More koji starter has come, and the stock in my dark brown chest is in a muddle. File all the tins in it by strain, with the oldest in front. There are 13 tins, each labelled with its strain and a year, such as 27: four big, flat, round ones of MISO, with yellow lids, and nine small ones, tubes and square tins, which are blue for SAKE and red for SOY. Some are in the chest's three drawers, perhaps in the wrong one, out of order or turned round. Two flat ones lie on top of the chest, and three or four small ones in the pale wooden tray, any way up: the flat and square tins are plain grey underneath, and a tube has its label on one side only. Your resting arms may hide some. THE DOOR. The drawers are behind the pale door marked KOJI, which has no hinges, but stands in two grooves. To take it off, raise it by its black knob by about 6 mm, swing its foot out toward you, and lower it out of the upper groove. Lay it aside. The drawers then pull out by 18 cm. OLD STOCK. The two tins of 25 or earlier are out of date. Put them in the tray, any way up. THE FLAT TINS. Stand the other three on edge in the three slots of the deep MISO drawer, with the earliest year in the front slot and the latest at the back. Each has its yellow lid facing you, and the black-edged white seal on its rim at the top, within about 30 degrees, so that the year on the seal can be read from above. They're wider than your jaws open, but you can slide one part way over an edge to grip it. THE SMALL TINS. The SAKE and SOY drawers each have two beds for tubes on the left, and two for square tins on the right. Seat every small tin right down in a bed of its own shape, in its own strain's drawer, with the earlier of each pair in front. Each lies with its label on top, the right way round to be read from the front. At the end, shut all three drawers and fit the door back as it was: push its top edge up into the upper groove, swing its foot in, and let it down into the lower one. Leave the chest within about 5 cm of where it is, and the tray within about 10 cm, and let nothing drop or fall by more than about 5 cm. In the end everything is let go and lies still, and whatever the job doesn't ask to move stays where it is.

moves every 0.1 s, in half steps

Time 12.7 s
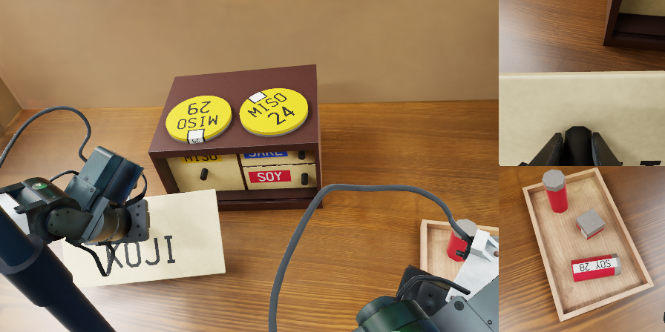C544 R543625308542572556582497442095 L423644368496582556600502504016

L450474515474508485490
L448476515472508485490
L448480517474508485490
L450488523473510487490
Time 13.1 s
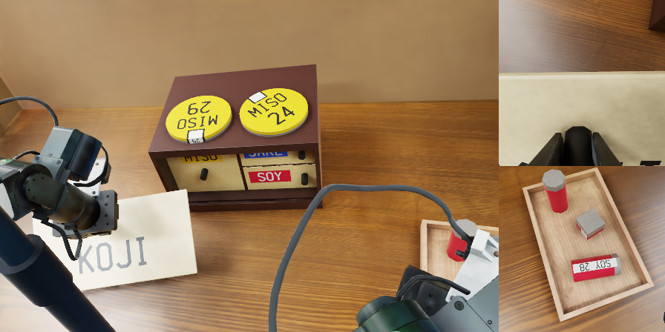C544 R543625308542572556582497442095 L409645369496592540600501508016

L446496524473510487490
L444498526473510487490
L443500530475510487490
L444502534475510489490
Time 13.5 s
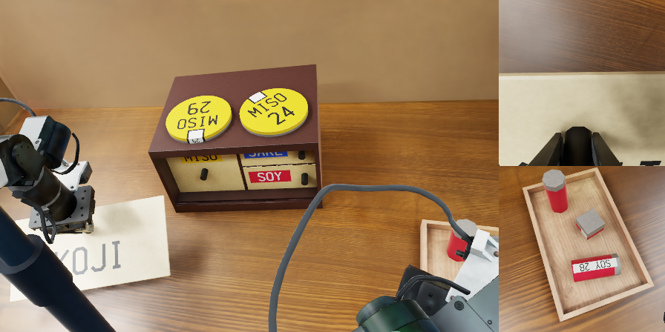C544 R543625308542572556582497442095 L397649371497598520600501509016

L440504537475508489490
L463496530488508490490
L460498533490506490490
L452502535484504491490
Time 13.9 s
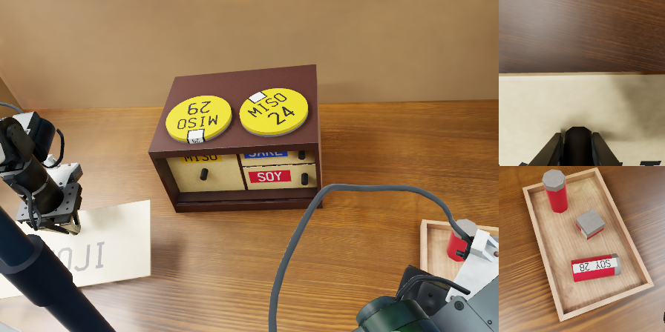C544 R543625308542572556582497442095 L389651373498600508600501508016

L435512542478502492490
L452508535486502493490
L454512534488502492490
L449516537485500495490
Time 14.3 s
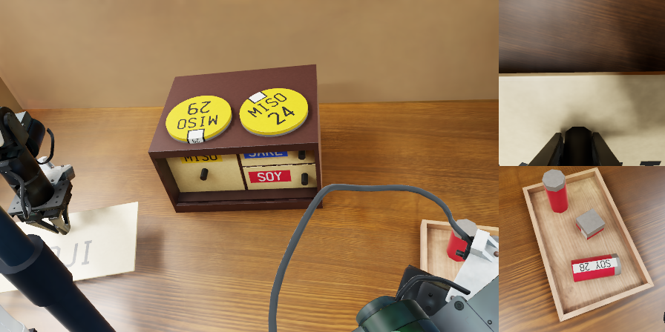C544 R543625308542572556582497442095 L379657378500600493600501509016

L440526543483500496490
L454520532487500497490
L470520521
L483520516
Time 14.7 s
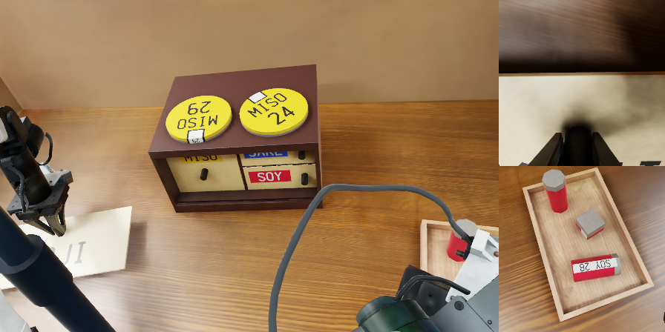C544 R543625308542572556582497442095 L374663382501599484600501509016

L486524513
L489528506
L491526498
L492526493495498495490
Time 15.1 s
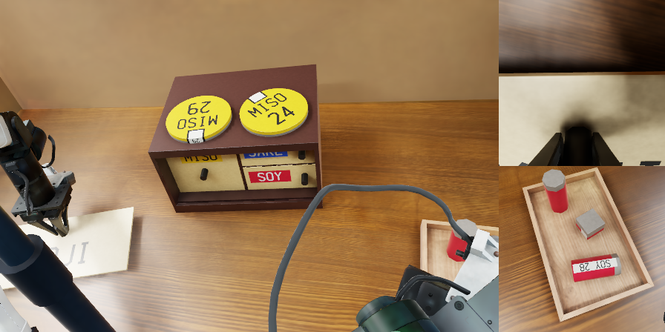C544 R543625308542572556582497442095 L373666384500599486600501508016

L494518491495498495490
L494516493497498495490
L495516495
L495520495
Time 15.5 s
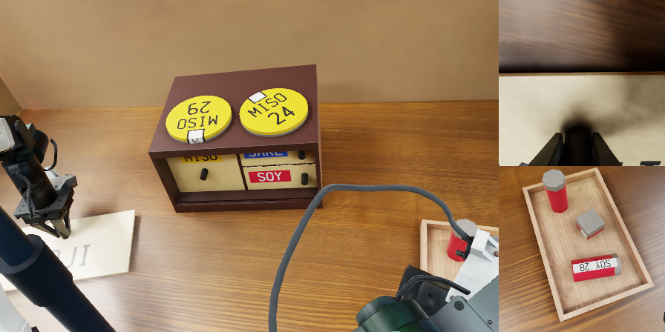C544 R543625308542572556582497442095 L372669384500599486600501508016

L496522491497498495490
L496516491497498495490
L496508491
L494506493
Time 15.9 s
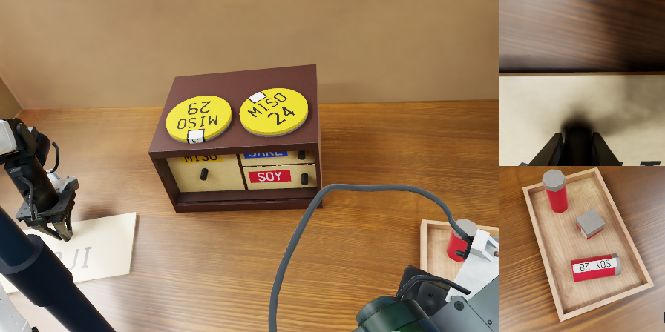C544 R543625308542572556582497442095 L372670384500599485600501508016

L494506493
L494506493
L494506493
L497504495
L499502496
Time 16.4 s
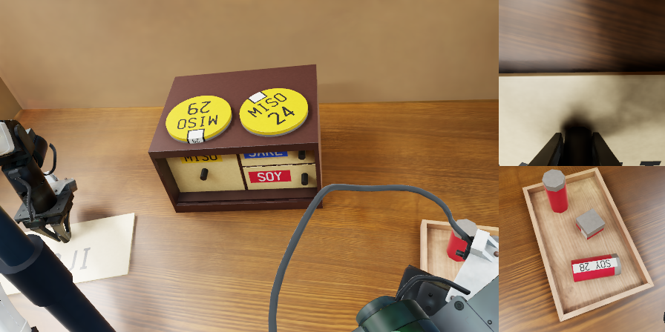C544 R543625308542572556582497442095 L372671384502599485600500509016

hold
hold
hold
hold
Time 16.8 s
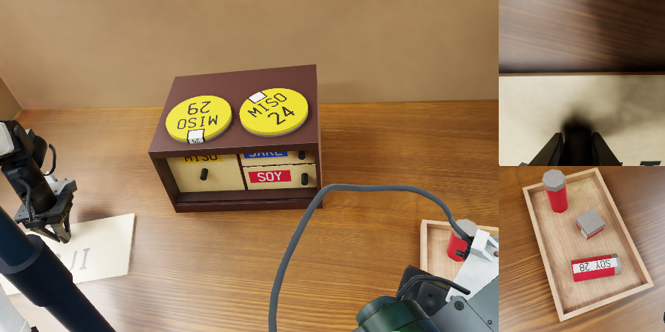C544 R543625308542572556582497442095 L371671383502599485600499509016

R518504525502500500460 L502500500500498500540
R535508548506498499460 L502500500500498500540
R546522562505500503460 L502500500500500500533
R535538538498506511471 L502500500500500500506
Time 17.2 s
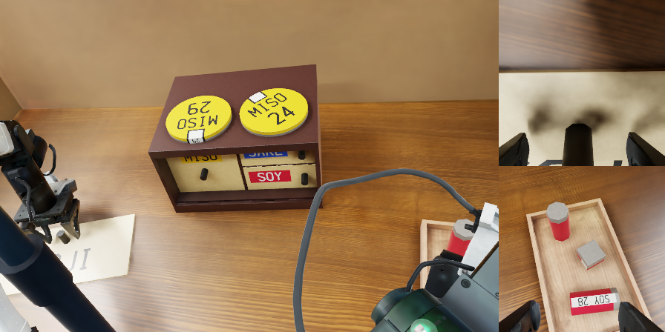C544 R549623317543566561584496446037 L372671383502599485600499509058

R515546544500504508483 L502472498
R504544558507498503500 L502444498
R497550570509496502500 L499418504
R497548546501502506500 L493420526513500503500
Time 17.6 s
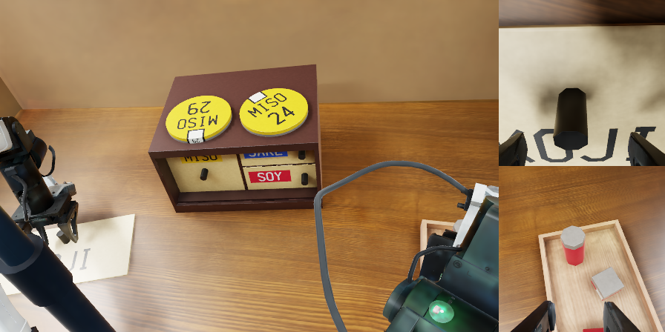C544 R550626328539562568587498451027 L373667379504597477600498509059

R484548542503502505500 L491434535520500506500
R476544550508500500500 L494456528515500505500
R465550558510498500500 L496466521511500504500
R475550538502502502500 L496466521511500504500
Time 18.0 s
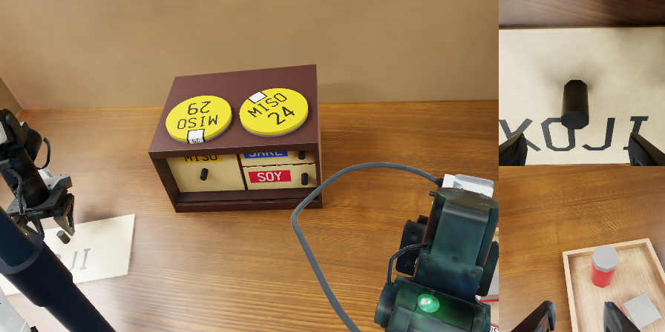C544 R545630339536556575590500457027 L372664380503598480600499509059

R475550534502504502500 L497468523513500503500
R468546542508502498500 L497468523513500503500
R455550548510498498500 L498472519511500502500
R469550529504502499500 L499480513509500502500
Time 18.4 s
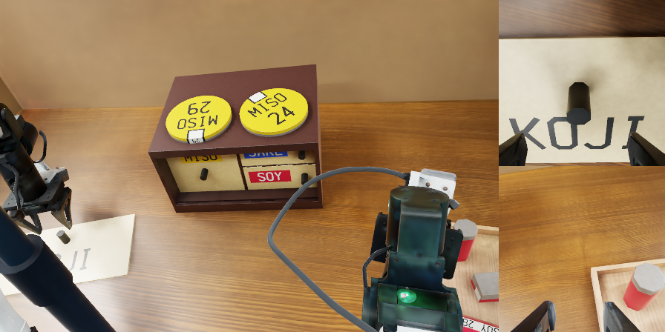C544 R539634349533550580592502461027 L371661383502599484600499509059

R469548527502502498500 L501490506
R460546535505500495500 L500498500
R450548541509496494500
R466550522
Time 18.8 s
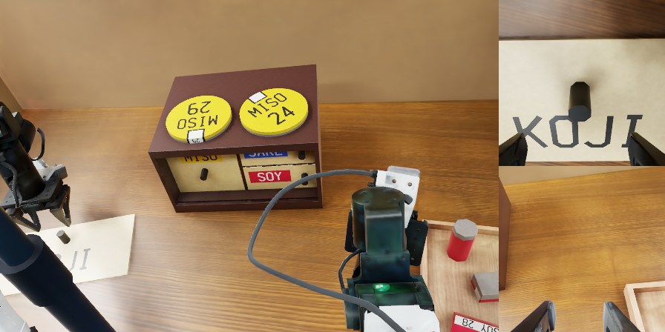C544 R531639357529544585594502466027 L371660383502599485600500509059

R465552520501502496500
R457538530507498494500
R448550534507496494500
R463548516
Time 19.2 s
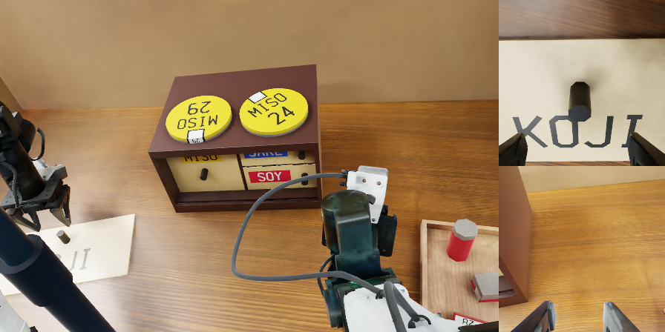C544 R522643366526537589596503471027 L371660383502599485600500509059

R462548514501498494500
R456540522507498492500
R443548530507494492500
R459544517500498492500
